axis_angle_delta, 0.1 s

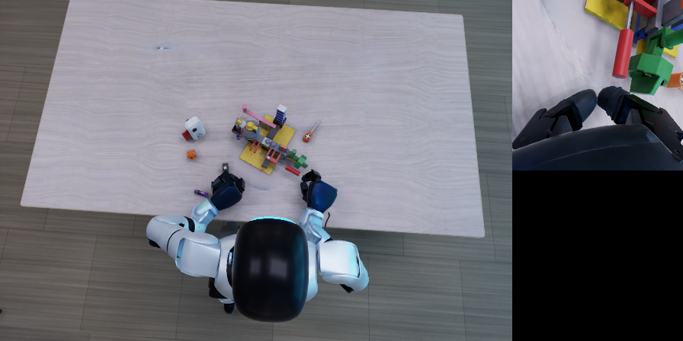R 224 -125 31, 49 34 -80, 87 -24 43, 0, tips -14 87 123, -12 93 121, -51 51 54. L 237 130 13, 84 20 -50, 23 -97 1, 18, tips 1 69 126, 2 95 130, 43 43 56. Camera 31 27 996, 23 1 -97, 3 -100 0

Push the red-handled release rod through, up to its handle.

right position: 0.0 0.0 0.0; rotation: 0.39 -0.65 -0.65 0.1; thumb: 0.0 0.1 0.0; index: 0.0 0.0 0.0; middle: 0.0 0.0 0.0
left gripper: 0.0; index: 0.0 0.0 0.0; middle: 0.0 0.0 0.0
